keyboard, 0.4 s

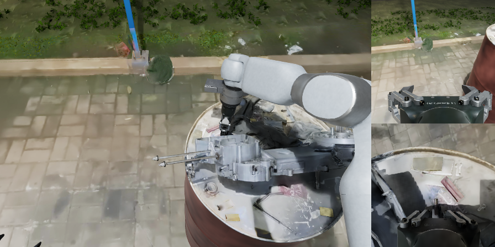R 141 821 531, -4 99 -16, 26 16 95, 16. L -413 695 143, 16 59 79, 98 -2 -19, 102. Camera 834, 0 81 58, 100 0 0

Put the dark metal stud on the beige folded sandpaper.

R> f1 x16
